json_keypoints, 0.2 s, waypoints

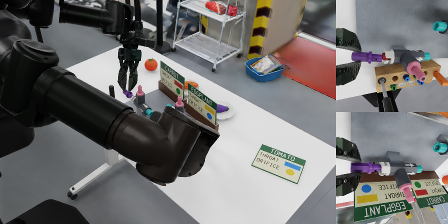R 490 -239 79, 72 42 -56, 64 -7 76, 20. L 466 121 83, -43 -31 -85, -90 11 42, 20. Camera -183 -805 890, 53 56 -64, 73 -69 1
{"right": {"points": [404.5, -289.9, 145.8, 477.5, -237.9, 63.6, 503.1, -240.9, 94.2]}, "left": {"points": [518.1, 158.3, 184.6, 448.2, 122.9, 91.5, 484.4, 118.3, 74.7]}}

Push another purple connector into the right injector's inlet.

{"right": {"points": [404.0, -287.2, 146.2, 483.3, -235.1, 72.1, 496.0, -236.6, 87.4]}, "left": {"points": [518.1, 158.3, 184.5, 457.3, 121.8, 87.2, 475.3, 119.5, 78.9]}}
